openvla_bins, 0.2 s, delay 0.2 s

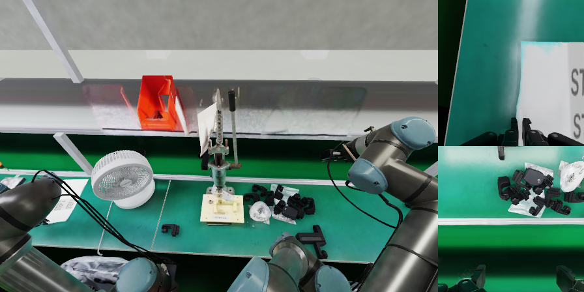R 447 53 698, 3 27 96, -100 -3 4, 88. L -916 401 943, 2 71 71, -9 -70 71, 9. Camera 963, -2 -71 -71

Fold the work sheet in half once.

128 128 128 128 128 128 255 128 114 108 128 128 128 1
